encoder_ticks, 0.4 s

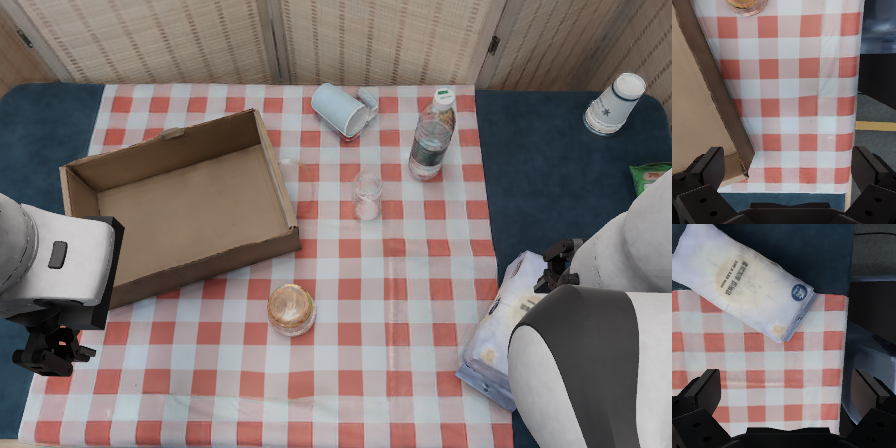R joints -1 -40 1 -154 0 113 44, 327 -252 307, -2 0 -100, -100 0 2, 85. L joints 0 -41 -1 -153 0 113 45, 338 250 327, 2 1 -100, -100 0 -2, 85. Camera 209 -22 852, 41 2 -91, 1 -100 -1
2038,1593,2055,291,2051,3338,2554,85,2048,1582,2039,312,2054,3335,2557,85

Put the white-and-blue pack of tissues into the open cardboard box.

2040,1628,2035,298,2044,3363,2504,66,2035,1577,2004,292,2020,3355,2492,66
